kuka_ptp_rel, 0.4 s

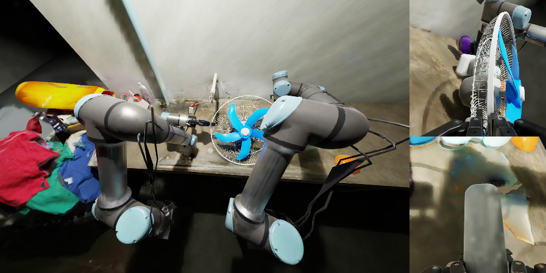R joints 71 -46 68 -93 -117 262, 642 -487 68, -42 -33 -84, -91 18 38, 45. L joints 73 -48 114 -211 -154 -195, 539 -5 140, 7 -97 -24, -67 -23 71, 11. Camera 91 -16 746, 50 8 -86, 8 -100 -5

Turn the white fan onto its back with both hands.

R: PTP_REL {A1 -0.07, A2 0.11, A3 -0.03, A4 -0.08, A5 0.11, A6 -0.02}
R: GRIP(85.5)
L: PTP_REL {A1 0.00, A2 0.16, A3 -0.03, A4 -0.34, A5 0.01, A6 -0.17}
L: GRIP(50.8)
